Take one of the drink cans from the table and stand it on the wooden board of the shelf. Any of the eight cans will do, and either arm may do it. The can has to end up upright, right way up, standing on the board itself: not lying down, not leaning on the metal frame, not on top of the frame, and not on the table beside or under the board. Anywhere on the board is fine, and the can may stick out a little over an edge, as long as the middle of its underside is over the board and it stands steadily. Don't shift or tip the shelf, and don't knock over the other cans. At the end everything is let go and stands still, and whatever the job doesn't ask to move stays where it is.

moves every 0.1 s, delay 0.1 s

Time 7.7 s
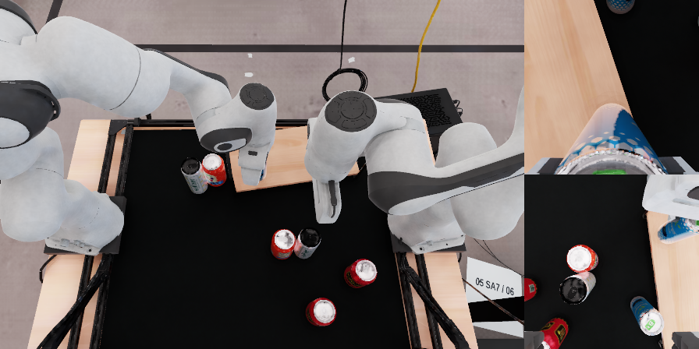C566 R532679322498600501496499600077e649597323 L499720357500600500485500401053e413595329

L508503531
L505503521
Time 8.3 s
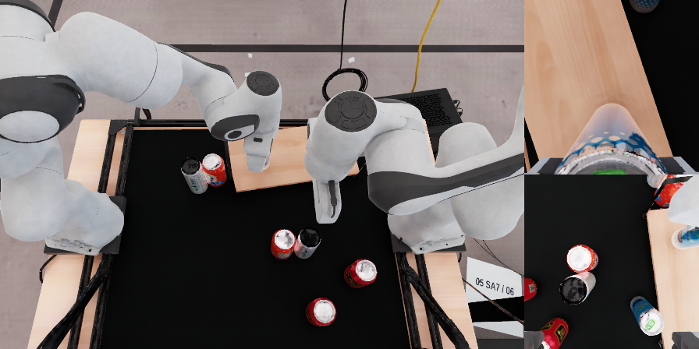C566 R532679322498600501496499600077e649597323 L502723368499600500485500401053e418598333

L502504504
L502504501
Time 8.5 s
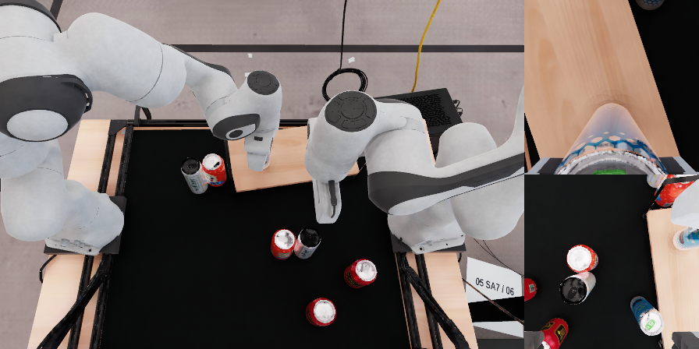C566 R532679322498600501496499600077e649597323 L502724370499600500485500401053e420599334

L501506500
L500507500
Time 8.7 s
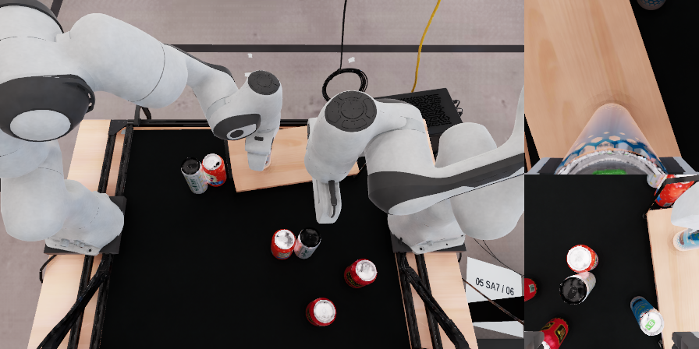C566 R532679322498600501496499600077e649597323 L502725370499600500485500401053e421599334

L500505500
L500503500
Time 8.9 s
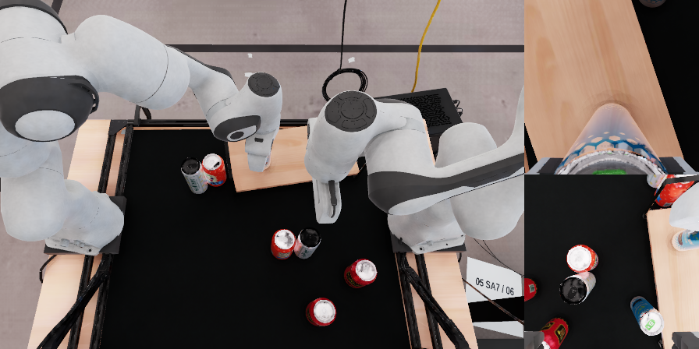C566 R532679322498600501496499600077e649597323 L502727370499600500485500401053e421600334

L500503499
L500504499
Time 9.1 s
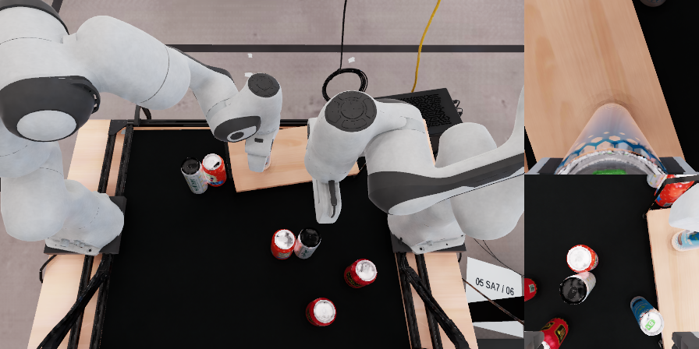C566 R532679322498600501496499600077e649597323 L502727370499600500485500401053e422600334

L500502499
L500500500
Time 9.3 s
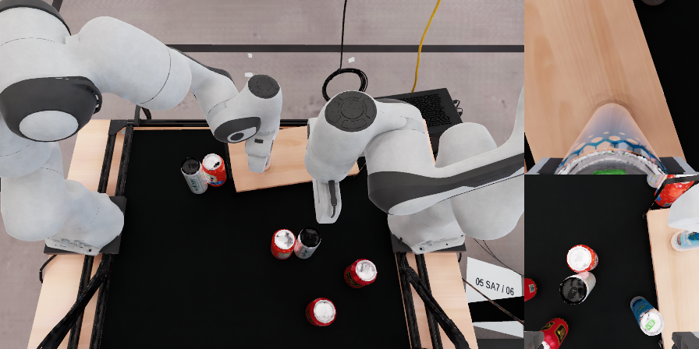C566 R532679322498600501496499600077e649597323 L502728370499600500485500401053e422600334

hold
hold
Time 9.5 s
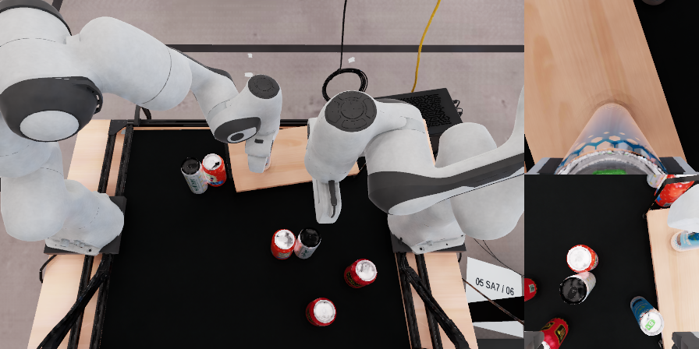C566 R532679322498600501496499600077e649597323 L502728370499600500485500401053e422600334

hold
hold
hold
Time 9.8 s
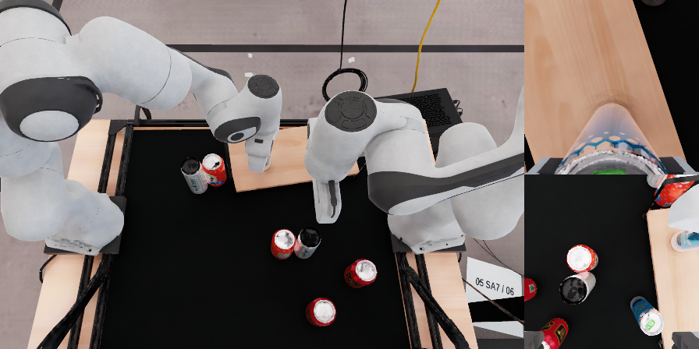C566 R532679322498600501496499600077e649597323 L502728370500600500485500401053e422600334

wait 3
L500500500500500500526
L500501500500500500526
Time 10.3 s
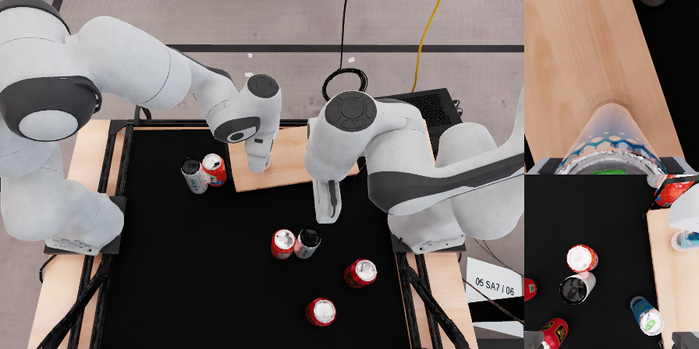C566 R532679322498600501496499600077e649597323 L502728370500600500485500401053e422600334

L500500500500500500525
L500501500500500500506
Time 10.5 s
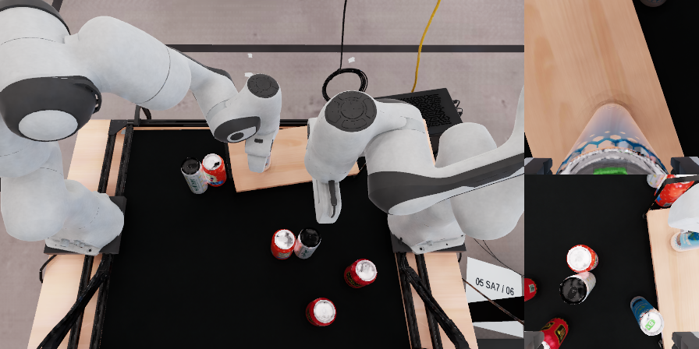C566 R532679322498600501496499600077e649597323 L502728370500600500485500401075e422600334

hold
hold
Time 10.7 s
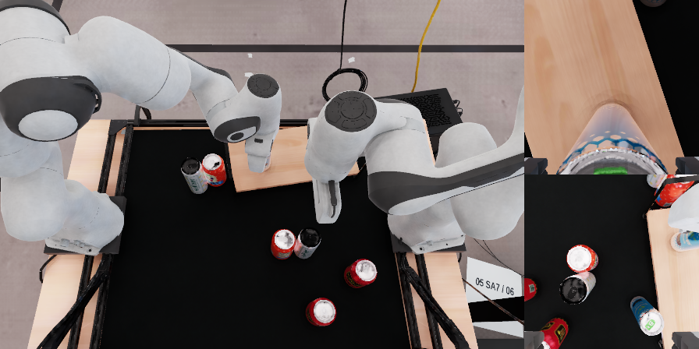C566 R532679322498600501496499600077e649597323 L502728370500600500485500401078e422600334

hold
L500483500
L500466500
L499448500
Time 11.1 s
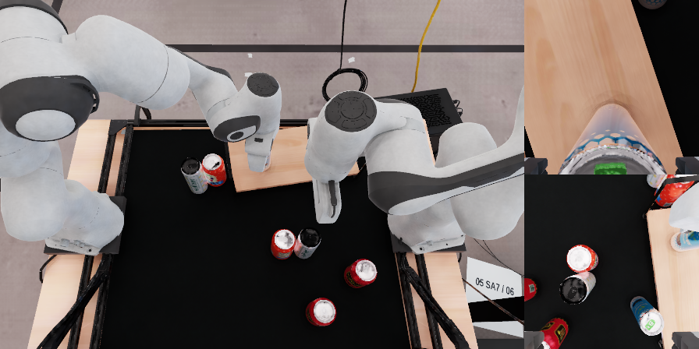C566 R532679322498600501496499600077e649597323 L503724370501600499485500401078e420599334

L499445500
L499470500
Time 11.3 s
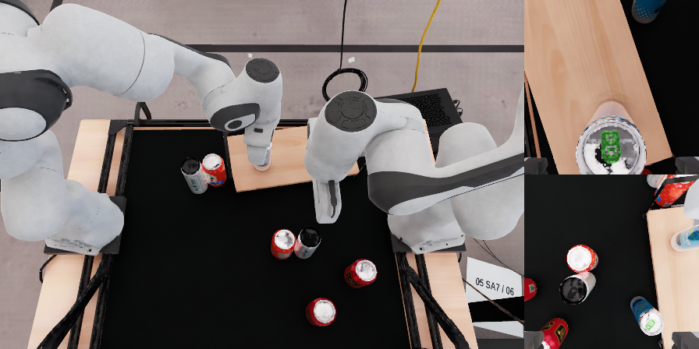C566 R532679322498600501496499600077e649597323 L503713370501600499485499401078e413595332

L499493500
L499507501
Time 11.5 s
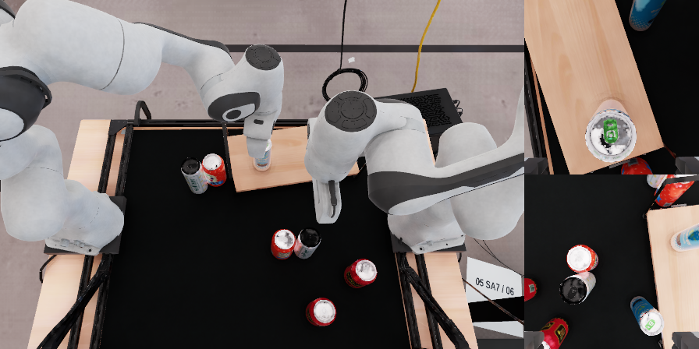C566 R532679322498600501496499600077e649597323 L502707370500600499485499401078e409594331

L501503501
L501498501
